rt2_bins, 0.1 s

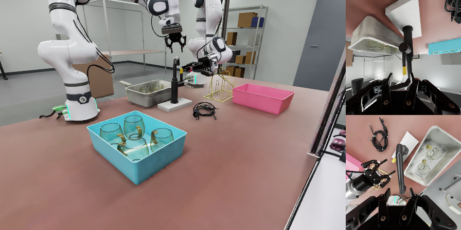R 126 90 340, -6 26 -96, -81 -58 -10, 64. L 210 84 239, -40 -89 -23, 91 -42 2, 54. Camera 990 -823 429, -64 65 -40, 71 70 1

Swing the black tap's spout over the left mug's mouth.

0 128 128 128 128 128 128 68 128 128 128 128 128 128 97
